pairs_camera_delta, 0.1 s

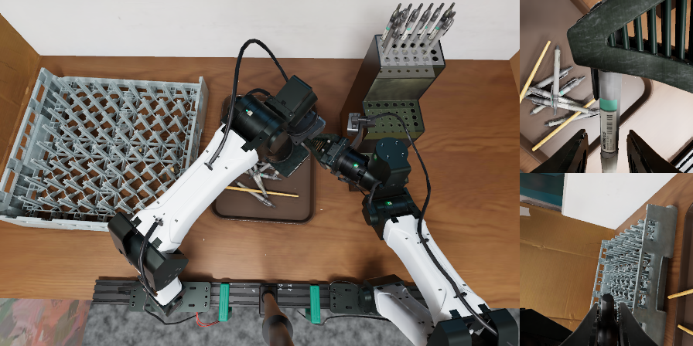R 102 -74 698, -77 -52 36, 31 18 93, 10. L 61 -31 695, 29 18 94, 67 66 -34, 24. Camera 906, -1 -34 -94

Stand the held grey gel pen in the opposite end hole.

R: position x=+0 y=+1 z=-1 rotation rx=+0.0 ry=-0.2 rz=-0.4 grip=-10 | L: position x=+0 y=+0 z=+0 grip=+1
